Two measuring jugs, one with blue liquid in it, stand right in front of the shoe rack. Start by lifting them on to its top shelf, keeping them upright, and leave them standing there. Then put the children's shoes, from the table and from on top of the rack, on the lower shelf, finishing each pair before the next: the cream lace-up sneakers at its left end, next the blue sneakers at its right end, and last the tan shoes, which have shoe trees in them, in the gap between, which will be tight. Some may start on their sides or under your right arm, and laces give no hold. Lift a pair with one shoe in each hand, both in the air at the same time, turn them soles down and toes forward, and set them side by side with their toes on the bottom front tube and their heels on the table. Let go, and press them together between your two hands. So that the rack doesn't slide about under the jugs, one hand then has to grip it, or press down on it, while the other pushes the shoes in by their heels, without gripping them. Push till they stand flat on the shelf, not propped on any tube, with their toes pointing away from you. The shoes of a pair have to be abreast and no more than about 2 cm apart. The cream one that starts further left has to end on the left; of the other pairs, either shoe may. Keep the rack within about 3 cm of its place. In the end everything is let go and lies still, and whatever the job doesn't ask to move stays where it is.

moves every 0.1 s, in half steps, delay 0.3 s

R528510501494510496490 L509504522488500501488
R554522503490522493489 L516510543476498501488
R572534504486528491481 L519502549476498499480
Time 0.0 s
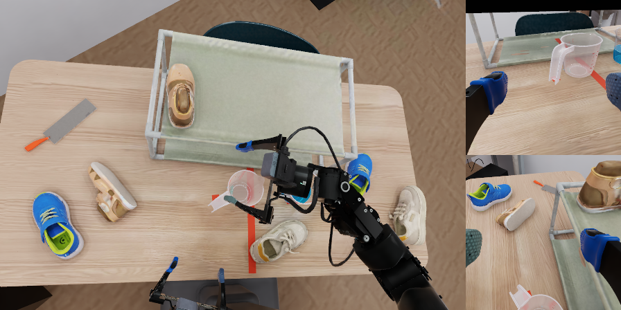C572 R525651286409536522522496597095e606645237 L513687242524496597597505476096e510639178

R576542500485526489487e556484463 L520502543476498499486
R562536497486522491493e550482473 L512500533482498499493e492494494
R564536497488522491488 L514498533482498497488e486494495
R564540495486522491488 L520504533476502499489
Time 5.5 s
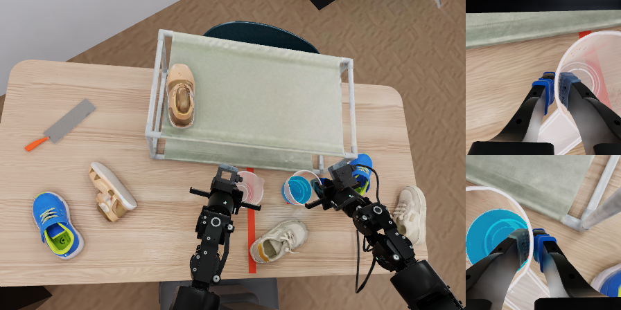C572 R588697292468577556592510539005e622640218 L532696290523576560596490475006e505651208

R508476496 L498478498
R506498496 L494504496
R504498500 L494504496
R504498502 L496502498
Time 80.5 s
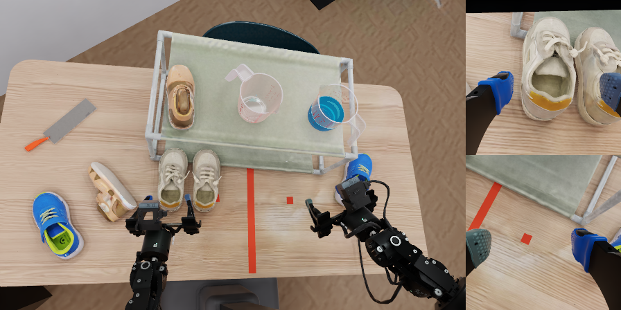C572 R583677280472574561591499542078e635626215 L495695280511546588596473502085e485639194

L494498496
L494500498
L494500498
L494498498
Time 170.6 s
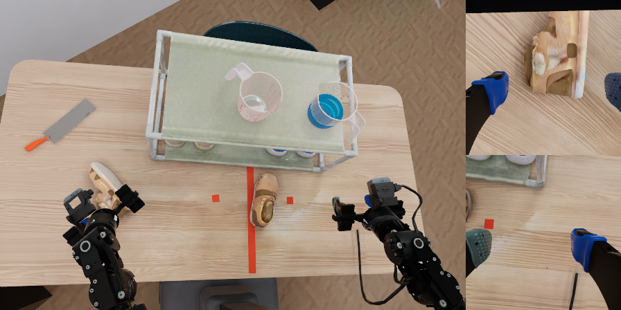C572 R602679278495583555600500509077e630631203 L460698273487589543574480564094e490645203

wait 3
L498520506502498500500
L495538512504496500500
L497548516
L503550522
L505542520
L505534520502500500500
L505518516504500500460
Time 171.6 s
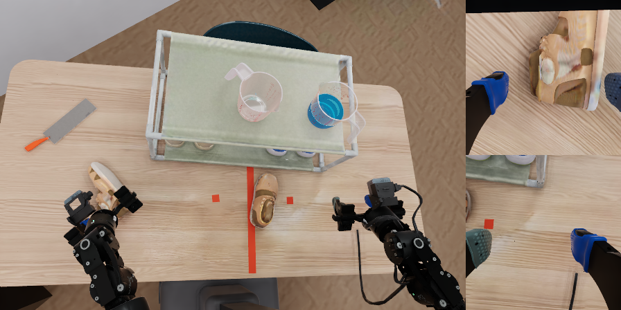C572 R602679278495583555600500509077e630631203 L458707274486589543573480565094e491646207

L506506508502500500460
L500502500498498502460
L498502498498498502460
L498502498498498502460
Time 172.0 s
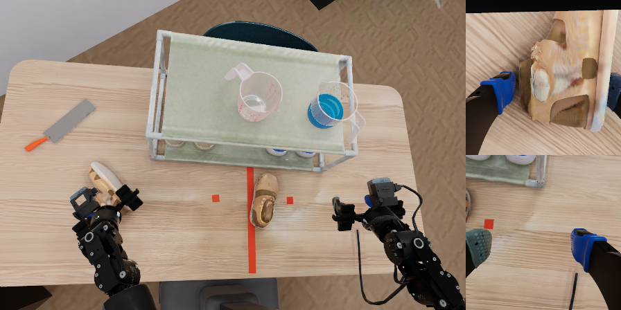C572 R602679278495583555600500509077e630631203 L460711277487588545573478564076e491646211

L496502498498498502460
L494482498
L492468498
L496468502
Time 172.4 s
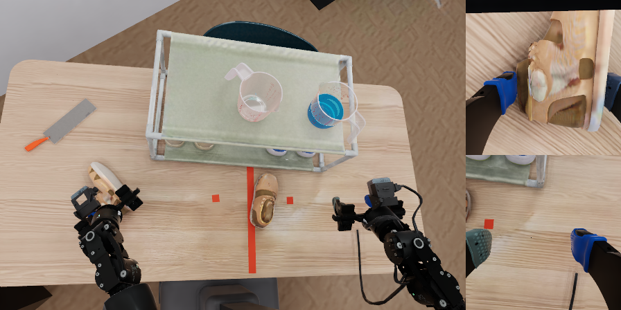C572 R602679278495583555600500509077e630631203 L460711277487588545573478564076e491646211

L492466506
L492466508
L493466510506502500490
L494470508
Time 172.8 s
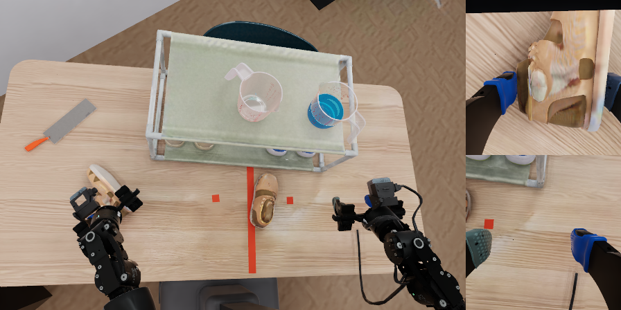C572 R602679278495583555600500509077e630631203 L460708276486590541573481566076e491646209

L496472508
L496476508
L496476508
L496474508
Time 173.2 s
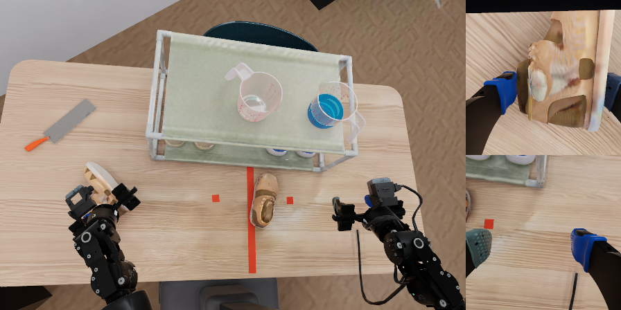C572 R602679278495583555600500509077e630631203 L459703276486590542573480566076e490645208

L496478508
L498486508
L500490508
L500490508
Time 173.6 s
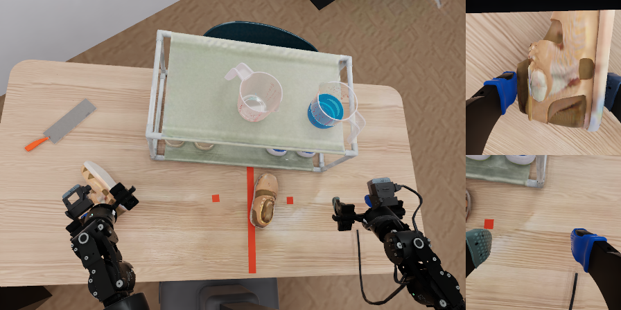C572 R602679278495583555600500509077e630631203 L458701276486590542573480566076e489645207

L500490508
L499490510
L498494506
L500496504
L500496504
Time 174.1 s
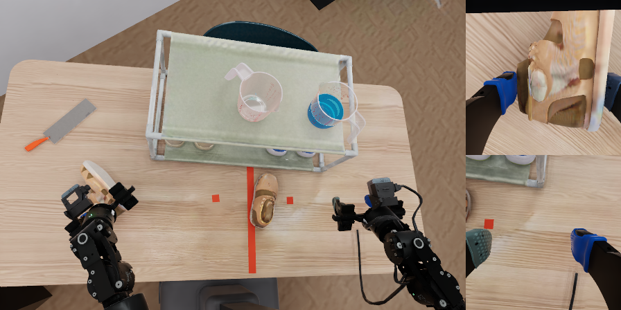C572 R602679278495583555600500509077e630631203 L458700276486589543572480566076e489645207

hold
hold
hold
L492500496495502510490
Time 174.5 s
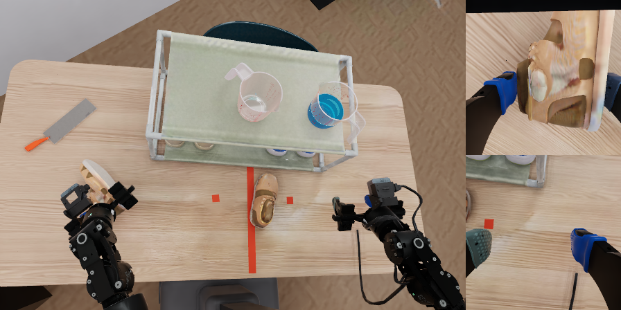C572 R602679278495583555600500509077e630631203 L458700276486589543573479566076e489645207

L485500489489506519490
L479500483485508525490
L481502481485510527490
L477504477482510531490
L475504477480510531490
L473504475480510533490
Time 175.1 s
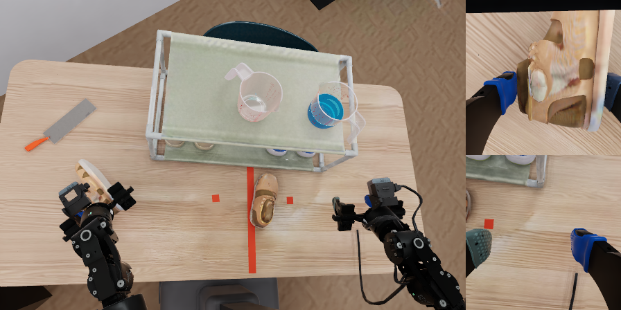C572 R602679278495583555600500509077e630631203 L455699275476589539577492564076e488644206

L469502474480510535490
L471502474480512535490
L469502472480512533490
L469500472480510533490
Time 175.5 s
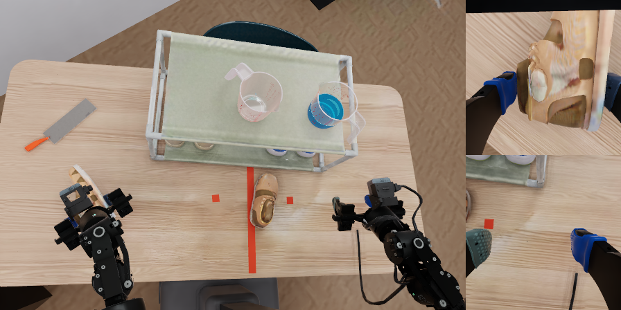C572 R602679278495583555600500509077e630631203 L449699271459586530580517558076e486643205

L470500470478508535490
L473498473478510535490
L475496475478510535490
L473494475480510535490
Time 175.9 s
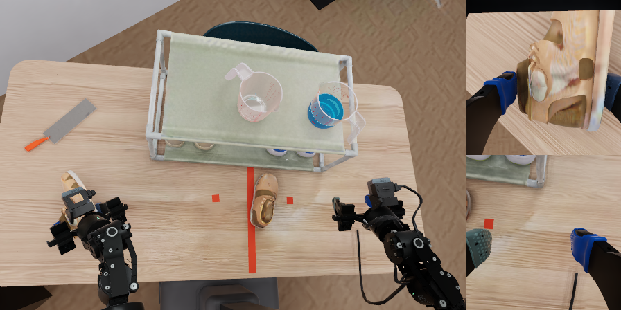C572 R602679278495583555600500509077e630631203 L444698267443578524577541549076e484641204

L475494475480510535490e508504496
L475492473478510535490e512508495
L479496473478508531490
L481498473480508531490
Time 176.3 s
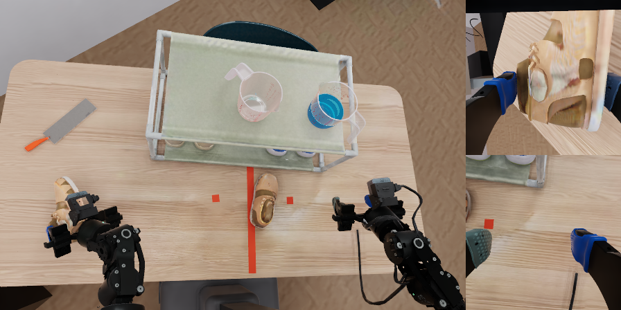C572 R602679278495583555600500509077e630631203 L438696262425563519566567534076e483641204

L481498475480510533490
L483512477482508529490e522516507
L485526481485506525490e533524516
R484504497496500502500 L497536488493500512490
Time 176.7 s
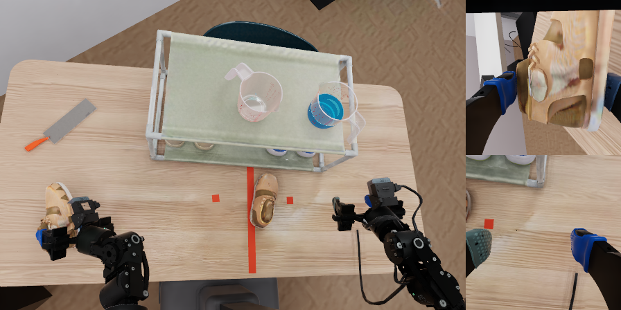C572 R602679278495583555600500509077e630631203 L435695259415550517553582523076e485642204

R470508494494502504500 L504536498
R458508498494504506505 L504520504502498500514
R458506502496504508505 L502504504502498502514
R456504504496504508500 L523496511502500502517e524512497
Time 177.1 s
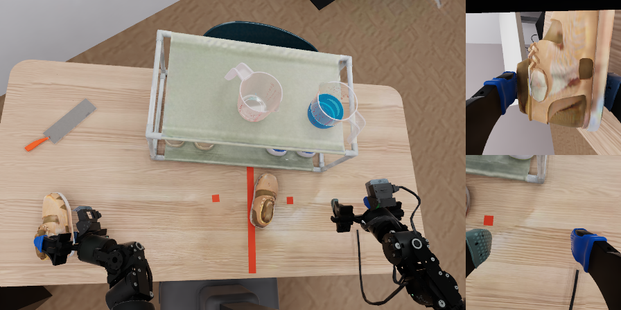C572 R601680277495585553600500509077e630631204 L432700255410541517543590512076e488644206

R458504504496506508500 L547494515500500500507e534516494
R454504504496504508500e462538506 L565498517500500496505
R456506504496504508500e458540504 L568502510498500494500
R454508504493506510500 L550482505498500494500
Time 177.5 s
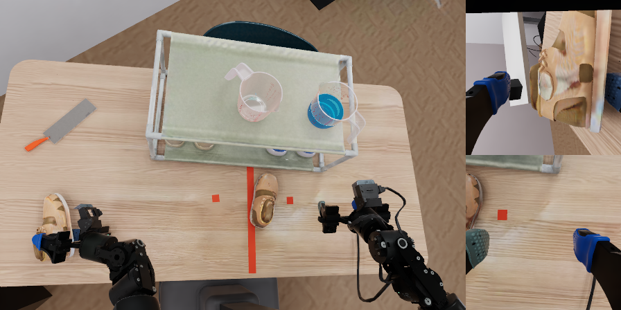C572 R594682275495588548600503506081e626636206 L433699258409538518541590514092e491646207

R454508504493504510500 L538466502498500492500e518502469
R458510506494504508500 L516474497505500482500e510498466
R458510506492504508500e452532507 L503494488510498468500
R458510504492504508505e446534503 L497508482508498464500
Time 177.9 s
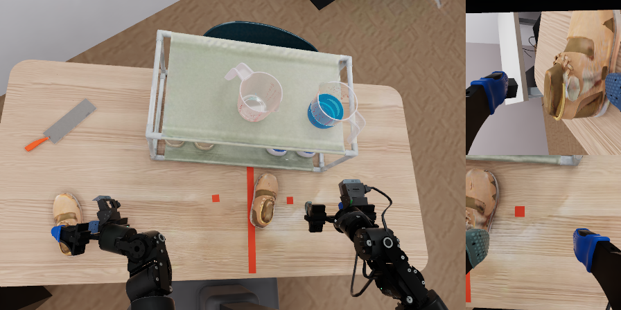C572 R586684275493590544600507503081e620642207 L443695261411541518544589515096e494647205

R454508504493506510505 L489506483508498466500
R456508504492506508500 L489506485508498466500
R456506504492506508500 L489504485508498466500
R458504506492506506500e442524505 L487502483510498466494
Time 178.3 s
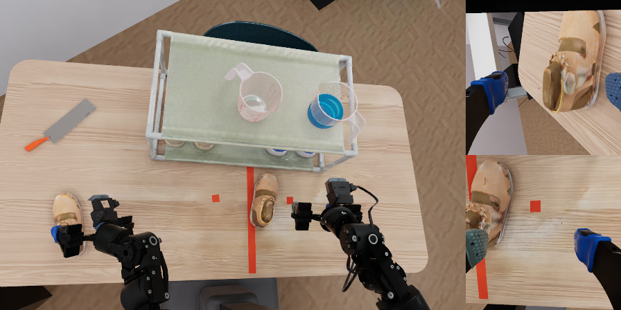C572 R578687274491592538599511499086e612647208 L445694261424561522565573520096e494646200

R458504504492506506500e434524501 L487498481510498466494
R450504499491508510500 L485494477508498466494
R452504497490506507500 L485492477508498466500
R454500500492506506500 L485490477508498466500
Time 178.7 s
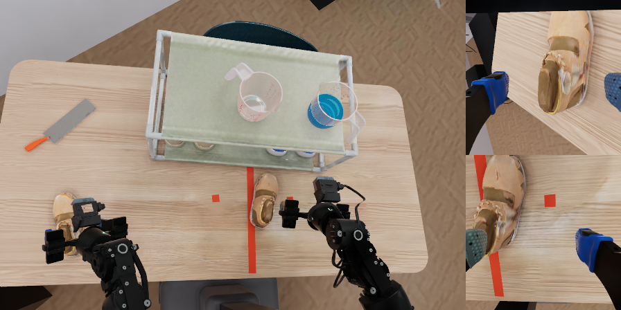C572 R573689274491594532599511495086e606650210 L443695260439575527579556525092e491644197

R458498504494506504500e442510503 L487490475506498468500
R470498502496504504500e446508497 L489496477501496480500
R468498498494506508500 L493502480501496488500
R474500497494504504500 L501506484501498486500
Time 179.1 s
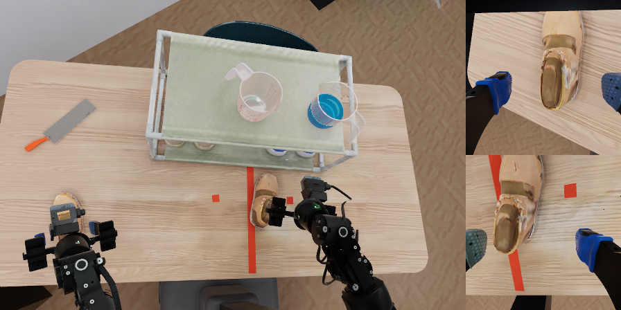C572 R565690273490596527599513490086e597652211 L442692259460585535591532527088e488641195

R476500499496504502500 L499506482499498486500
R478498501496502502500e470502502 L497504484499498490500
R480498501496502504500e470500502 L497504484499498490500
R478496501496504504500 L499506484499498488500
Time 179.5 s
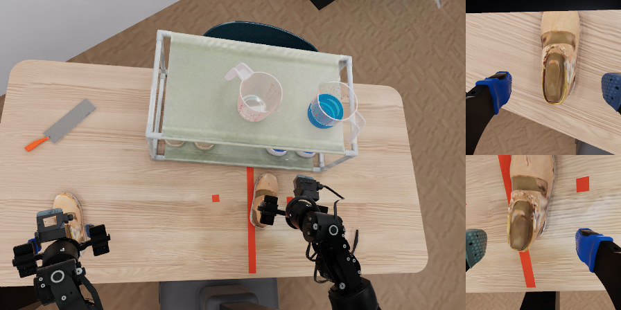C572 R561690272489597523598514486086e590653211 L441690257469587538593521529088e486640194

R480498501 L497506486499498490500
R486498503 L499506486496498494500
R492496504 L501508488
R496496504 L501508490
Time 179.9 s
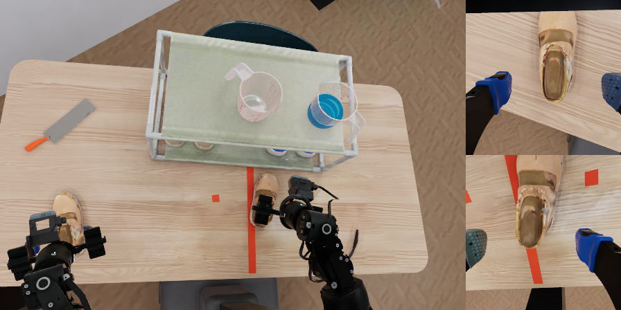C572 R558690271490597520598514484086e587654211 L440690256475588540595513529088e485639194

R496498504 L501508490
R496498504 L503508490
R496496504 L502506492
R498498504 L502506496
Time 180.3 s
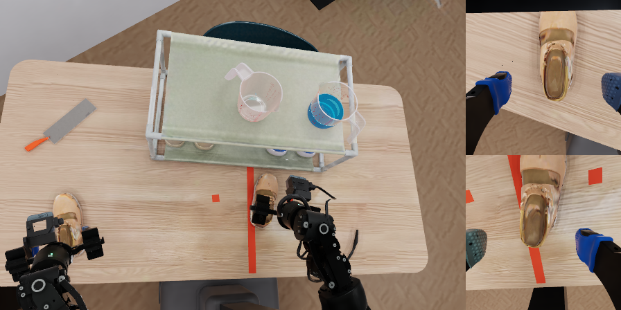C572 R557690271489597520598514484086e586654211 L440690256476589539595513529088e485639194

L502504498
hold
hold
hold
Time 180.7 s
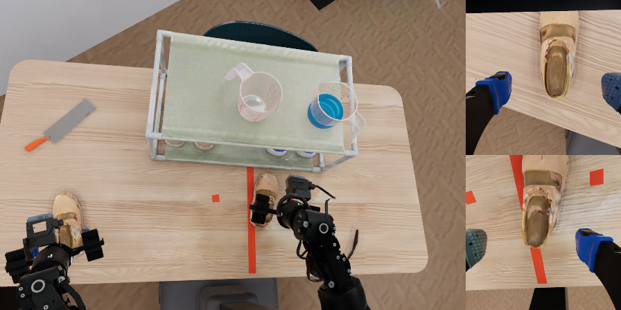C572 R557690272489597521598514484086e586654211 L440690255476589538595513529088e485639194

R498528500510500503500 L500528502499498490500
R496556500522498505500 L498554504497498478500
R497580484514496505505 L498568508497498478500
R497586480506498502500 L491562520501498486500
R499568488504500500500 L495550518501498490500
R499552490 L497536516
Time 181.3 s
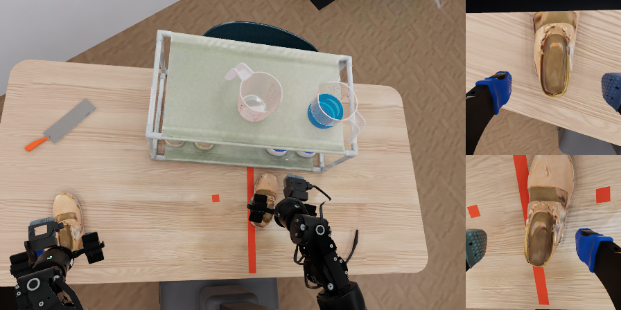C572 R556695275486594533597519487087e585653209 L440698253484592535595505530088e484639198

R498542494e509502511 L495528518
R500526496498500500460e511502511 L497516512502500500460e487492519
R506508502500498498460 L498504508502500500460e490492507
R508500504502498498460 L494496504502502502460
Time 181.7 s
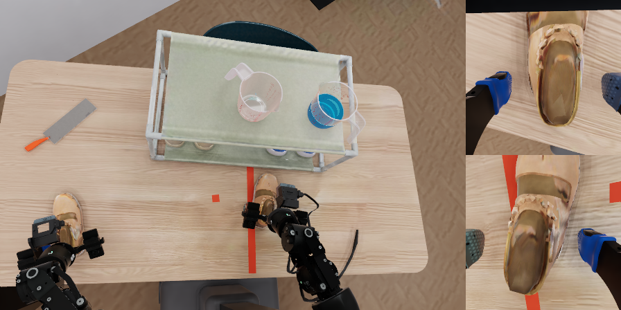C572 R554709272484592535597521488090e585653206 L439709255490593535595499532088e481640206

R504500502502498500460 L496496502500502500460
R502500502502498500460 L500498504500502500460
R502500502502498500460 L500498504500500500460
R502498502502500500460 L500498504502500500460
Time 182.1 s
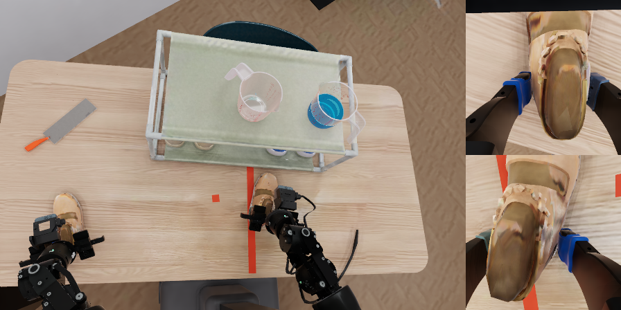C572 R555710272486593534597520488051e586653207 L439710256490593535595499532048e480639207

R504478504 L510478509
R508460504 L517460513
R512438507 L523436523
R514428509 L525428519
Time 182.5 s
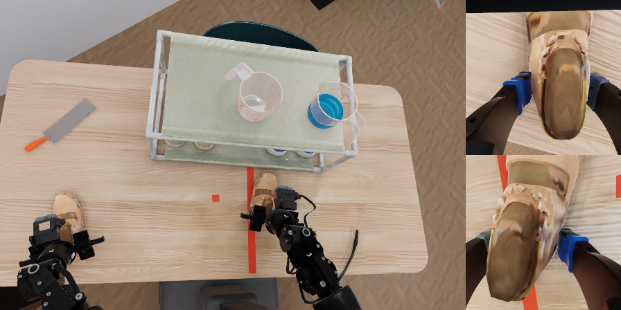C572 R555709272484593534597520489051e586653207 L440709255491594533595499531048e481639206

R510452507 L517454511
R504482504 L506484502
L498500496
L496500498
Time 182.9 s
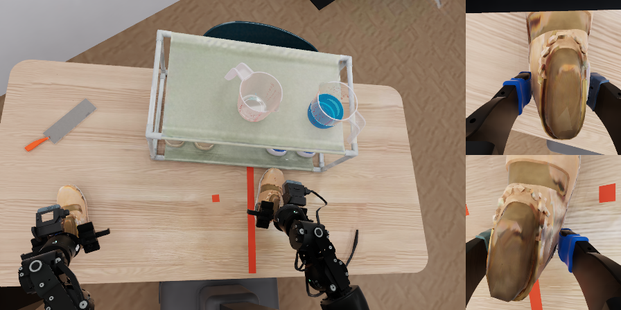C572 R557699274484593534597520489051e589653207 L444698260491593535595498530048e482639202

hold
hold
hold
hold
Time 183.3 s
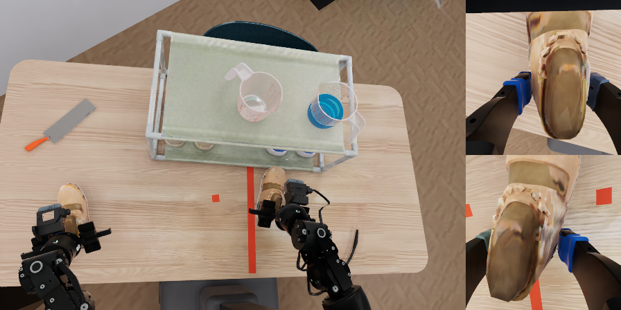C572 R557698274484592535597521489051e589653207 L445698259491593534595498530048e482639201

hold
R505508490498498500490 L530502508500504500490
R509518482498496498490 L557506515500508500490
R513520483500494498490 L581510520502512498490
R511520485 L583514518500512498490
R511516489498496500490 L581512516500512498490
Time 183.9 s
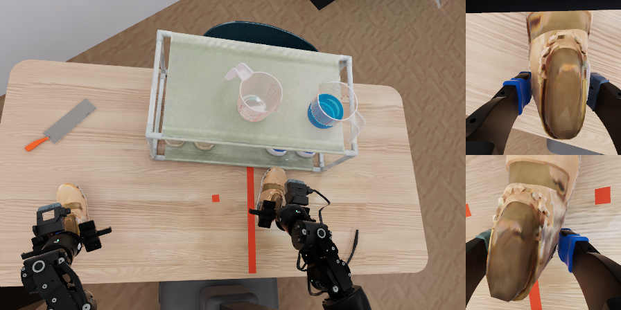C572 R558698273485592535598520490051e590653207 L448697261490593536595499530048e484640200

R513514491498496500490 L579510518500512498490
R514512493500496500490 L581510516500512498490
R514512493500496500490 L583510516500512498490
R510508495 L555506511500508498490
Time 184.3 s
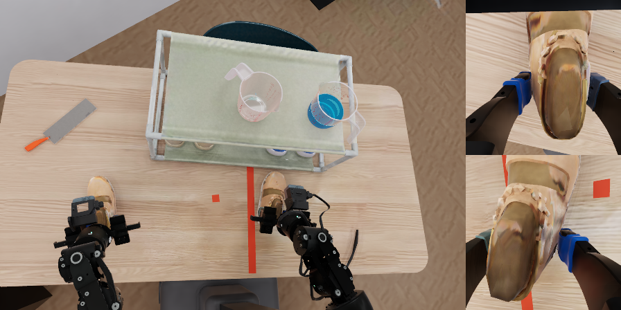C572 R559701271484593534598520493051e591653205 L461699265492592537597499524048e488643198

R510508497502496498490 L555506511502508498490
R512508499502494500490 L565506513502510500490
R514510497502492500490 L581504520502514498490
R514506497 L561504513502510496490
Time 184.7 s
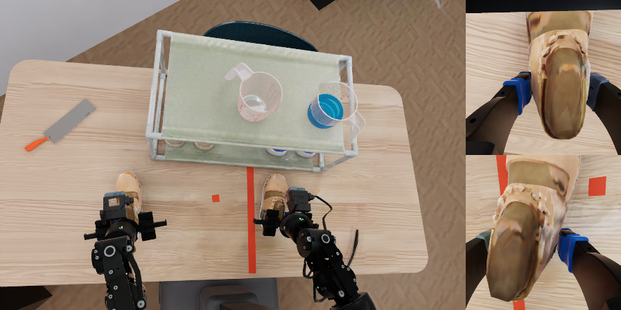C572 R561702270483592535598519497051e593652204 L474700267494592538598498519048e494645198

R514504499502496500490 L553500517502508498490
R512504499502494500490 L563498521504510500490
R516504503504492500490 L581498528504512498490
R512502501 L561498521504510498490
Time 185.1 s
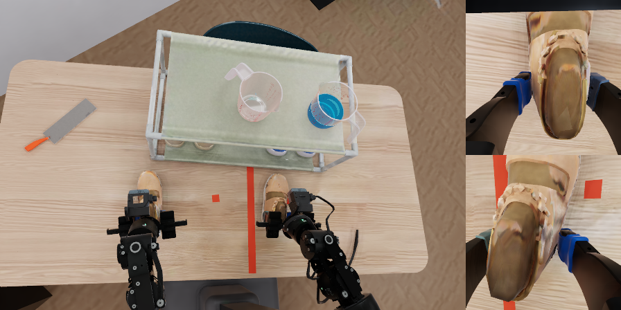C572 R562703270481592535598520501051e595652203 L485702269497592538599497513048e497646197

R514502503502496500490 L555496521504508498490
R514502503502494500490 L565494523504510500490
R516500505504492500490 L581492530506512498490
R514500505 L561494521504510496490
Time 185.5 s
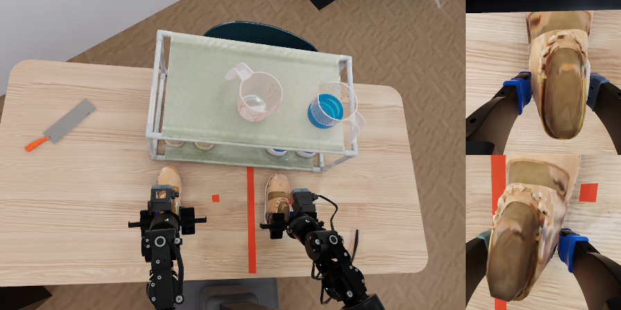C572 R564704270479591535598520506051e597652203 L496702272499592539600497508048e501648199

R512500505502496500490 L555494521504508498490
R512500507504494502490 L565494525504508500490
R516498507506492500490 L583492530506512498490
R514500505 L561494521504508498490e501504518
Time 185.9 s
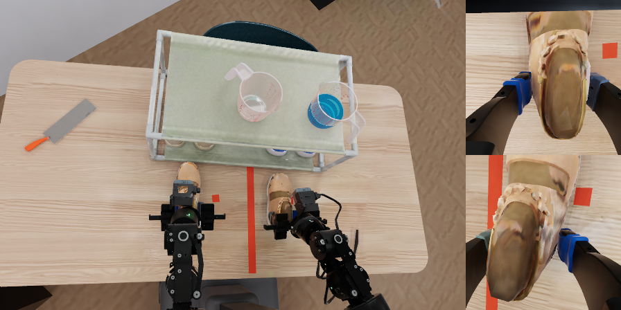C572 R566704270477591536597520511051e600651203 L507702275502591541600497502048e505650201

R512498505502496500490 L555496521504508500490e497502522
R512496509504494502490 L561498525504512502490
R515496511504494500490 L575496530506512500490
R512498507 L557492525506508498490
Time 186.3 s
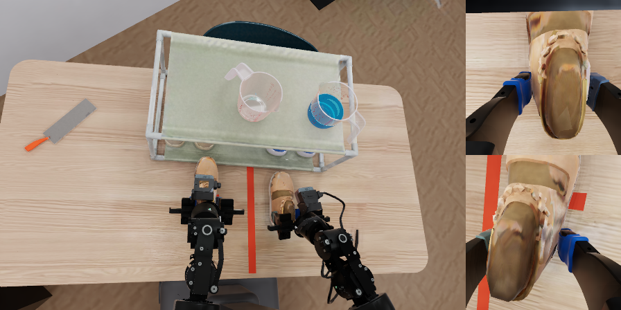C572 R568704271476590537597520516051e602651204 L518702279503590543600497499048e508651204

R511498511504494500490 L547506523504508498490e501502528
R513494515506490502490 L539522526504506500490e496502536
R517492521508488500490 L527530519502508500490
R517492525510488501490 L507528514
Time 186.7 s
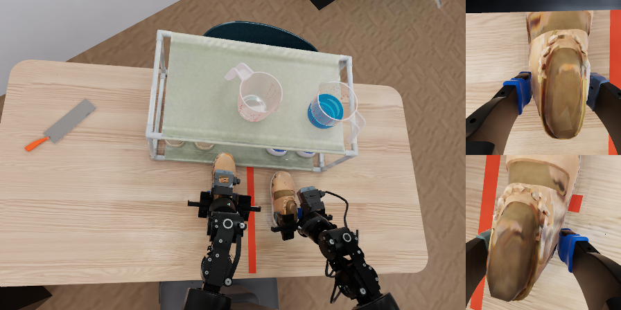C572 R569703271474589537596520521051e604650204 L528702283505589544600497494048e510651208

R509492524508488500490 L503514510502502500518
R507492524506490500490 L508502506502502500518
R497490526506490500490 L510466507502502498516e478498507
R491492528506492498490 L506440500e468496504
